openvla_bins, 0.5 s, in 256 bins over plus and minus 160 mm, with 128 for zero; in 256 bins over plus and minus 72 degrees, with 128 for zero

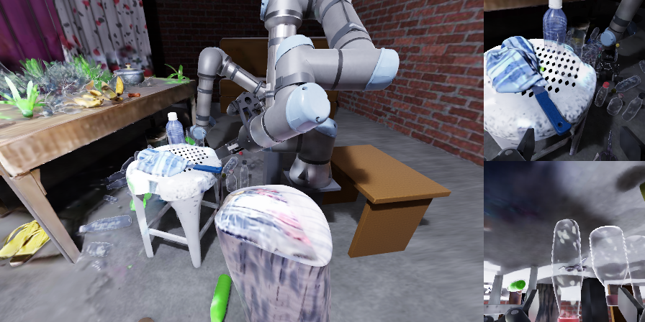R -178 40 1292, 45 82 -36, 84 -25 47, 83. L -34 -35 617, -49 19 85, 75 -40 53, 87. Camera 778, 0 -88 -47

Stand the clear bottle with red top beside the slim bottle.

165 77 215 167 116 150 239 128 128 128 128 128 128 255
